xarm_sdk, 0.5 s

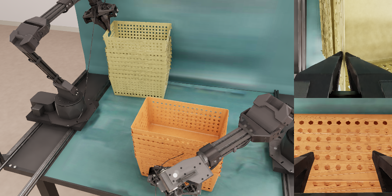R -272 -76 94, 61 0 -79, -1 100 -1, 70. L 260 370 330, 29 -23 -93, 7 -96 26, 2. Camera -789 -166 807, 75 26 -60, 30 -95 -4
right.set_servo_cartesian([-271.9, -75.7, 94.1, -179.5, 37.9, -179.2])
right.set_gripper_position(850)
left.set_servo_cartesian([259.6, 369.8, 330.0, 164.2, -15.1, 8.5])
left.set_gripper_position(20)

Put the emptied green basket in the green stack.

right.set_servo_cartesian([-272.0, -75.7, 94.0, -179.5, 38.0, -179.3])
right.set_gripper_position(837)
left.set_servo_cartesian([264.9, 367.8, 293.1, 164.6, -12.4, 8.7])
left.set_gripper_position(0)
